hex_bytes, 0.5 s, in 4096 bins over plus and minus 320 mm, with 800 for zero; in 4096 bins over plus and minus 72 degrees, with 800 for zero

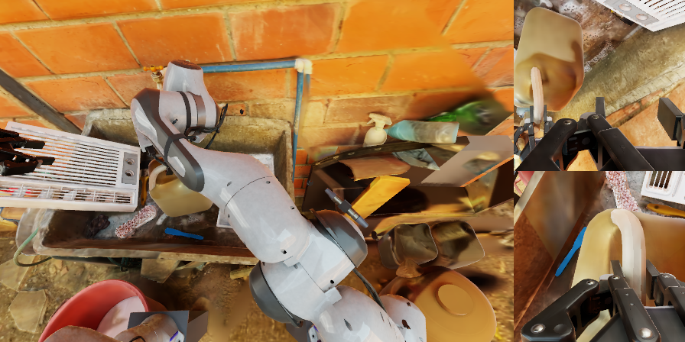R -257 653 343, -33 89 -32, -45 15 88, 25. L -532 523 312, 38 82 43, -66 -8 74, 56. Camera 950, 4 89 46, 100 -5 0

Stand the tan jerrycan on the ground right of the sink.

84C74767E800805805FFD8027FC806800800800624
